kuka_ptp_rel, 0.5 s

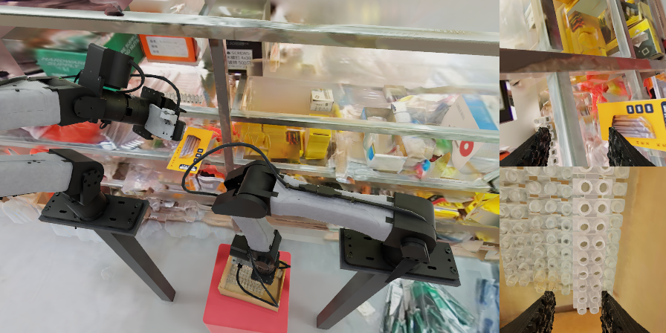R joints 80 186 75 22 4 -1, 61 -66 310, 9 -1 -100, 98 -15 9, 33. L joints -19 45 17 -14 17 89, 221 179 794, 57 -52 -64, -64 21 -74, 40. Camera -243 -64 1243, 61 10 -78, 16 -99 0

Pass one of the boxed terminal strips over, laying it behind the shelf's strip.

R: PTP_REL {A1 -1.60, A2 1.11, A3 1.16, A4 0.16, A5 -0.08, A6 -1.50}
R: GRIP(32.4)
L: GRIP(40.5)
